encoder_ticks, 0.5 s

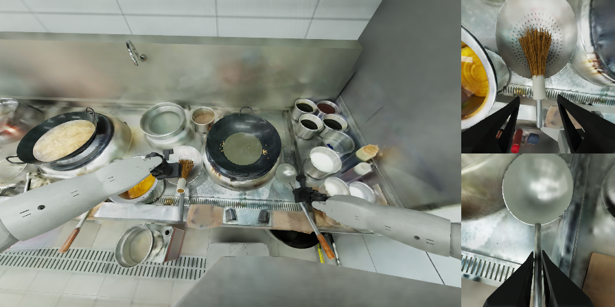R joints -35 -65 90 100 -85 -8 -29, 431 -316 12, 51 9 -86, 18 -98 0, 14. L joints 43 72 -76 -110 120 31 -50, 472 348 165, 24 2 -97, 9 -100 1, 65. Torso joints -126. Base. Camera 160 61 846, 54 0 -84, 0 -100 0
1648,1308,3074,3185,1086,1955,1719,14,2532,2866,1187,802,3410,2398,1479,65,-126,0,0,2048

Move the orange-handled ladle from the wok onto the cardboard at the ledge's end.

1654,1320,3075,3166,1096,1973,1725,30,2532,2866,1187,802,3410,2398,1479,66,-126,0,0,2048
